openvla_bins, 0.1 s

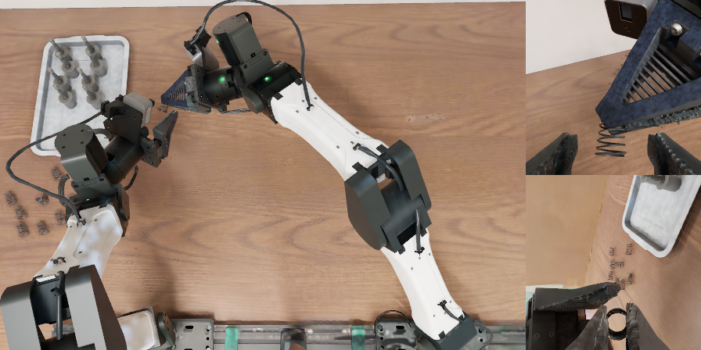R -170 -138 799, -91 17 37, 38 4 92, 14. L -187 -115 798, 46 -72 52, 88 44 -17, 42. Camera 888, -2 -32 -95

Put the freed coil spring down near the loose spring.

128 128 128 128 128 128 0 128 128 128 128 128 128 112
